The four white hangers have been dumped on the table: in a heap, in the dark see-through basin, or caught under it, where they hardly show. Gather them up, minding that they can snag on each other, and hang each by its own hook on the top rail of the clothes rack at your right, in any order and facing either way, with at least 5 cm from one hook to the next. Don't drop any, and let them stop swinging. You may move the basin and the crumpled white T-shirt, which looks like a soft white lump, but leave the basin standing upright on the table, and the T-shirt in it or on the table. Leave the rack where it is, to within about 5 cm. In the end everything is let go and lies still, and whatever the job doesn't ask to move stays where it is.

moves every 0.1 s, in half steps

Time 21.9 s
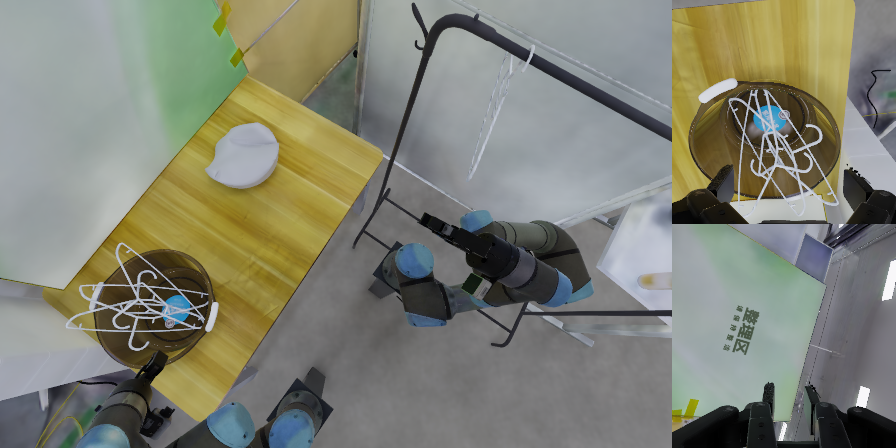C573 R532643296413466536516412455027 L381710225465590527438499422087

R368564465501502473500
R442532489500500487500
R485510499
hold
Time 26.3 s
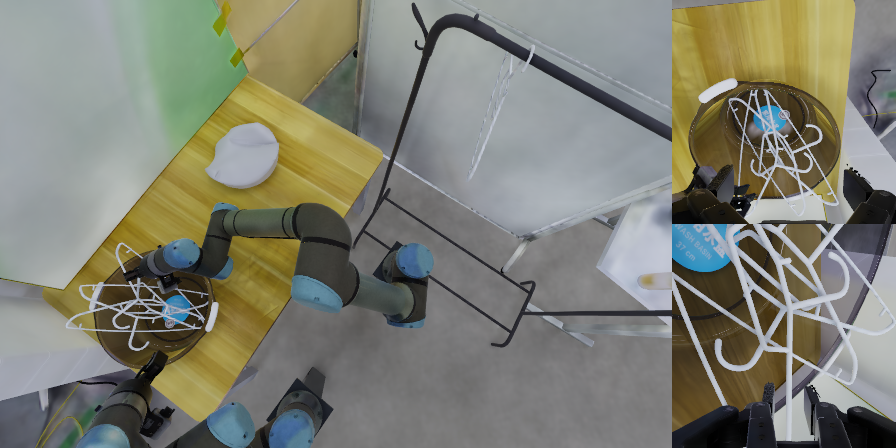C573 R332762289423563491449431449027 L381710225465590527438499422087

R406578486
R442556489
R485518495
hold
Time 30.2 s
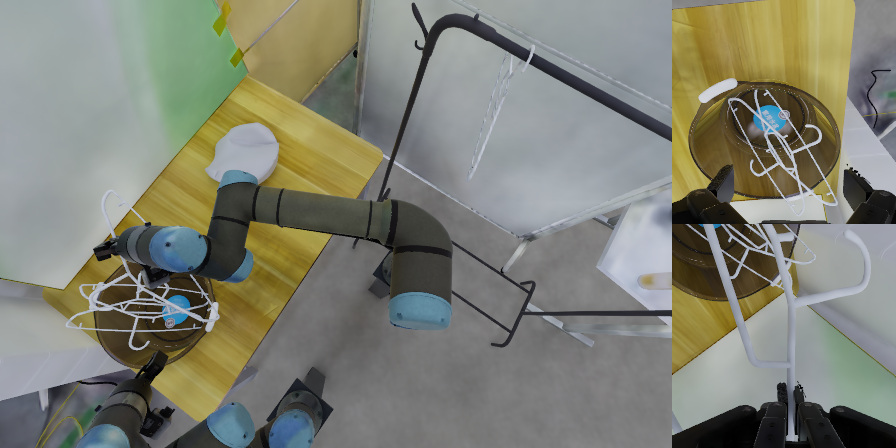C573 R375676297422559521440439448006 L381710225465590527438499422087

R729362540522530509493
R747372543522530509493
R763388544522532509493
R775404546522534509493
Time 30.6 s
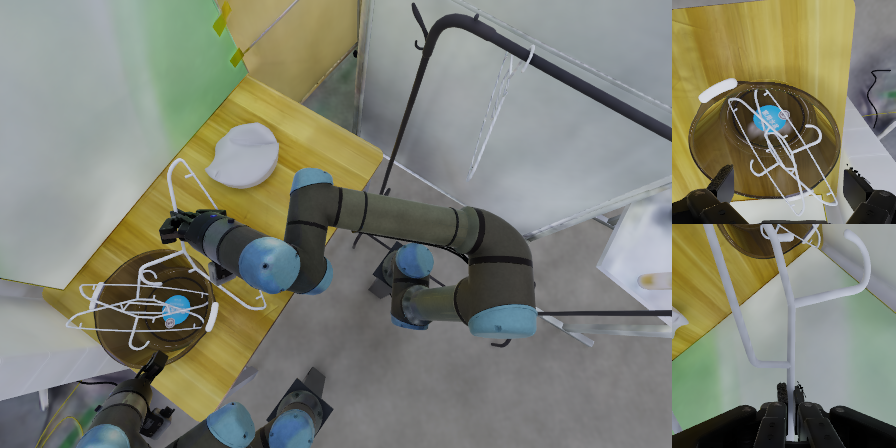C573 R420653306425550544434442452006 L381710225465590527438499422087

R784422547522534511493
R785442549522534511493
R781462548520534511493
R775482548520534511493
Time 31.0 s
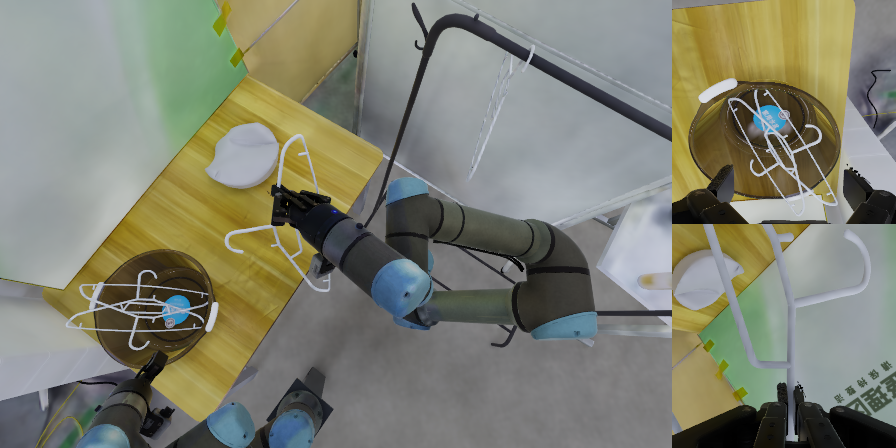C573 R473643314434537566428443460006 L381710225465590527438499422087

R763498546519532513493
R746514545517532512493
R727524541515530511493
R707534536513528511493
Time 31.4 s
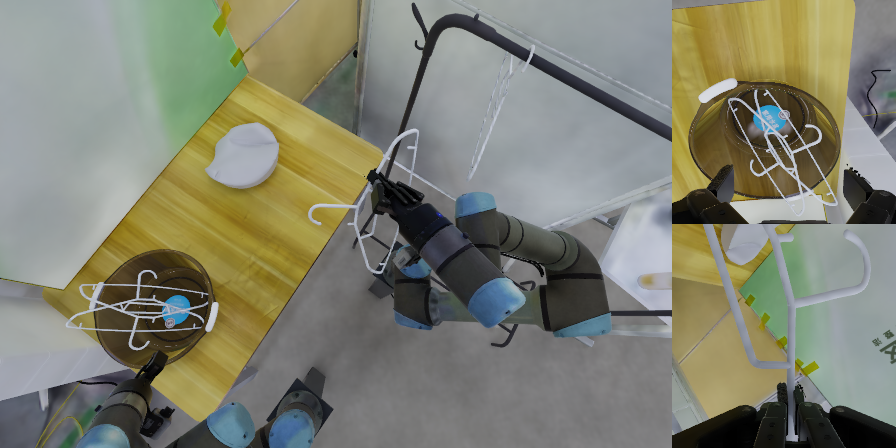C573 R517645322447525581425442469006 L381710225465590527438499422087

R683540533512526508493
R657542528510522508493
R629538523508520507493
R601534519506516506493
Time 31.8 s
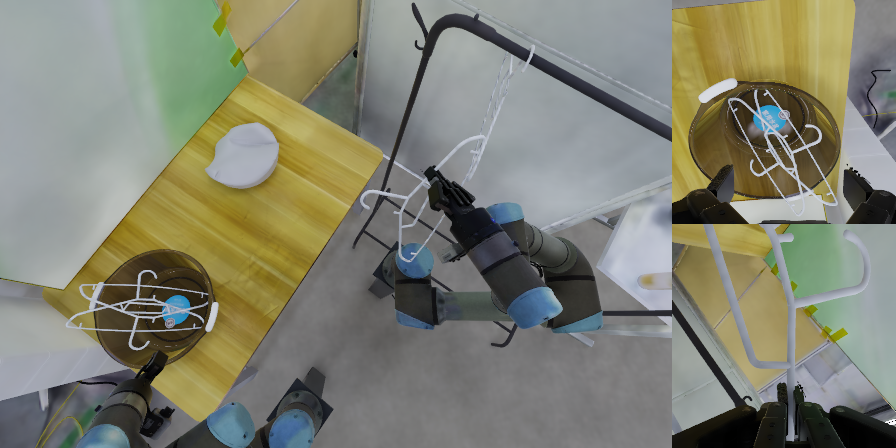C573 R543652327457517588424440475006 L381710225465590527438499422087

R572526513505512504493
R544516508501506503493
R518508504
R504502501
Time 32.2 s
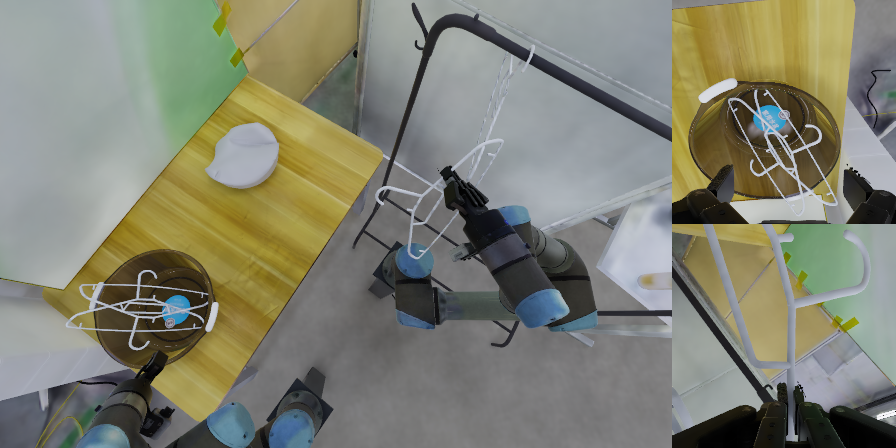C573 R553655329461515591424439478006 L381710225465590527438499422087

hold
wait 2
R513494498500496506493
R549480497501486523493
R602464502499472548493
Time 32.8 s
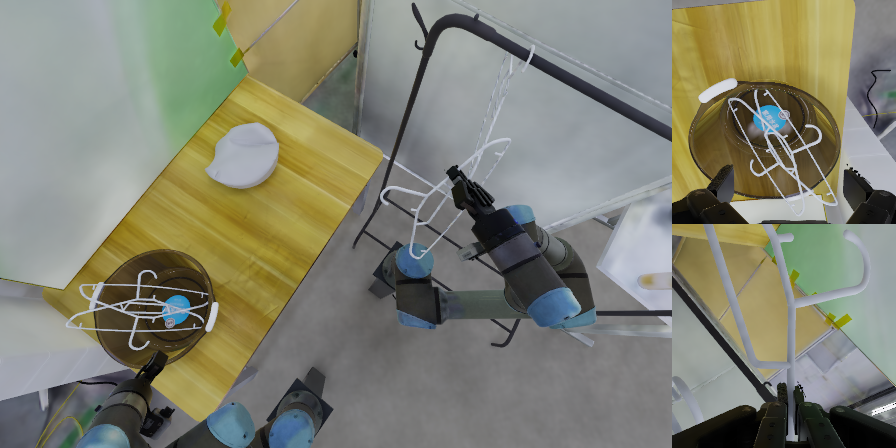C573 R558653328455511589431432474006 L381710225465590527438499422087

R655458521496458570493
R699468555488448587493
R726494602481442597493
R731530654473440601493
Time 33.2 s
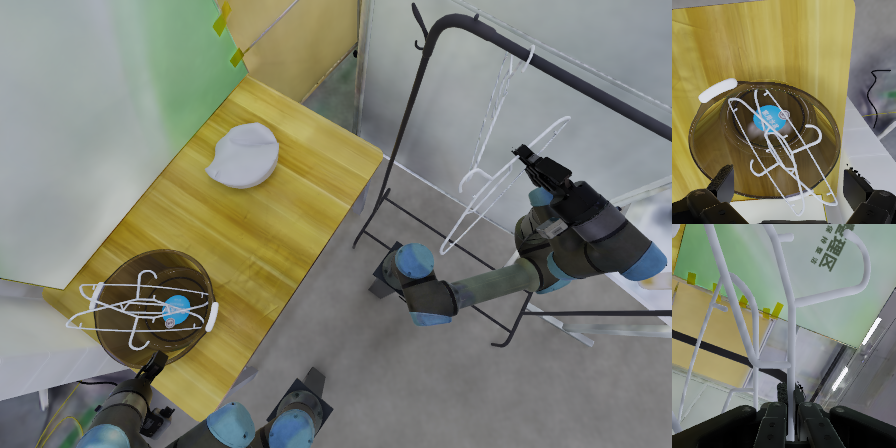C573 R594649341430485569488406467006 L381710225465590527438499422087

R713572698468440599493
R673606723462446589493
R624622718462452576493
R577614683467464556493
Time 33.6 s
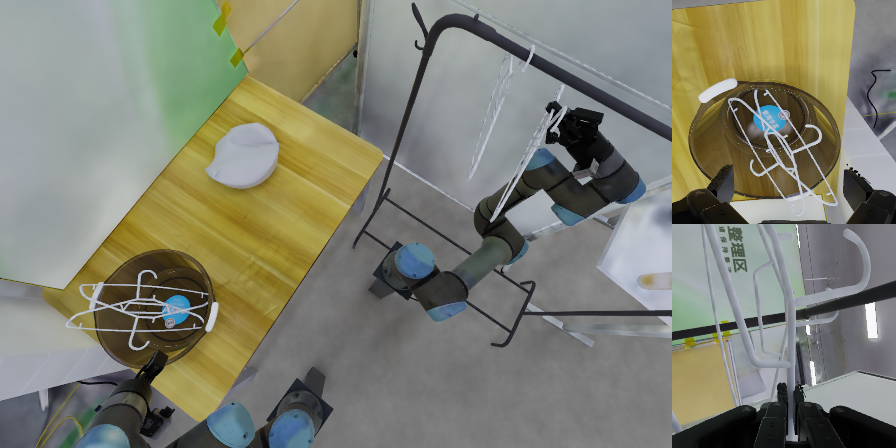C573 R624668379425458551546411495006 L381710225465590527438499422087

R538582620478478535493
R515538556491490516493
R504510514
hold
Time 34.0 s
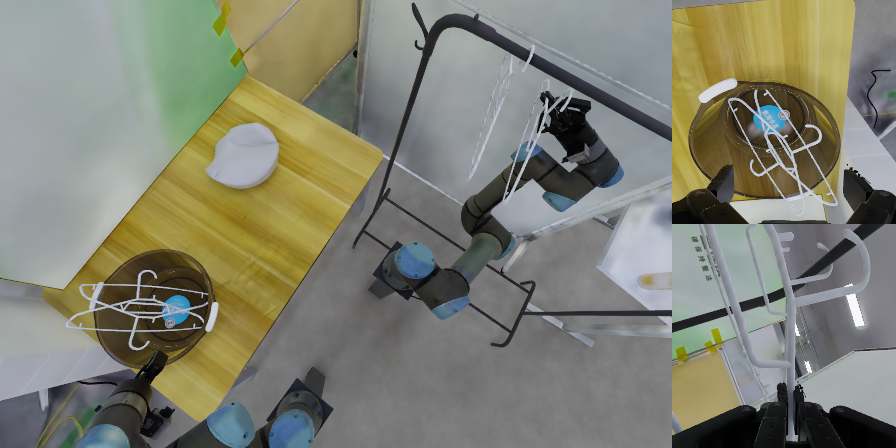C573 R627675390427453549556417504006 L381710225465590527438499422087

hold
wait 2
R485464514
R470430526498498499493
R457402534
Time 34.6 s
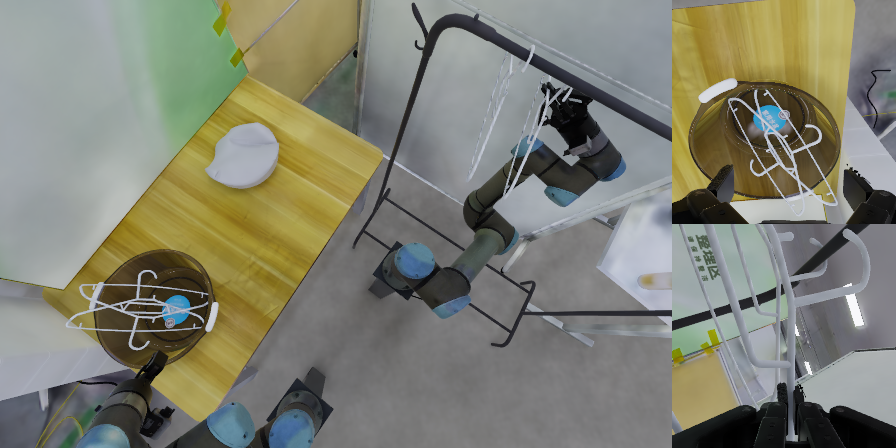C573 R624668393427453549556417505006 L381710225465590527438499422087

R460404533496498499493
R457402534
R460402533498498499493
R467434510
